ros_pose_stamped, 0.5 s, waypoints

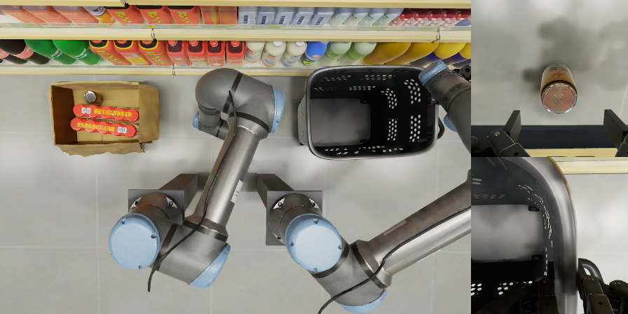R 380 -790 -681, 0 1 -100, 5 -100 -1, 24. L 387 -79 -957, 20 0 -98, -1 100 0, 87. Camera 231 -10 503, -6 -2 -100, 1 -100 2
right_pose: {position: {x: 0.3801, y: -0.7904, z: -0.6815}, orientation: {x: -1.000, y: -0.024, z: 0.001, w: 0.004}}
right_gripper: {position: 0.0237}
left_pose: {position: {x: 0.3867, y: -0.0789, z: -0.9570}, orientation: {x: -0.007, y: 0.995, z: 0.000, w: 0.103}}
left_gripper: {position: 0.0872}

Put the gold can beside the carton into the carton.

right_pose: {position: {x: 0.3837, y: -0.7881, z: -0.6784}, orientation: {x: -1.000, y: -0.010, z: 0.001, w: -0.001}}
right_gripper: {position: 0.0000}
left_pose: {position: {x: 0.3916, y: -0.0781, z: -0.9925}, orientation: {x: -0.007, y: 0.995, z: 0.001, w: 0.101}}
left_gripper: {position: 0.0876}
